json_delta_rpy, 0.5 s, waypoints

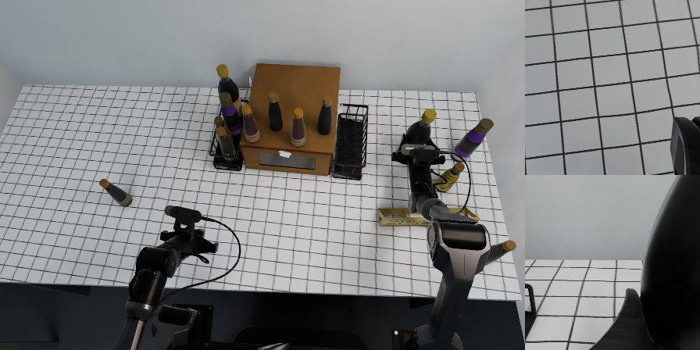R 575 -316 114, 99 -2 -12, -2 -100 -1, 62. L 214 273 179, 52 -8 -85, -15 -99 0, 0. Camera -6 2 1029, 42 13 -90, 11 -99 -10

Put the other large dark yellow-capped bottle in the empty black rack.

{"right": {"position": {"x": -3.0, "y": -1.6, "z": 37.8}, "rotation": {"roll": 0.0, "pitch": 2.1, "yaw": -0.1}, "grip": 0.21}, "left": {"position": {"x": 0.1, "y": -0.1, "z": 0.3}}}
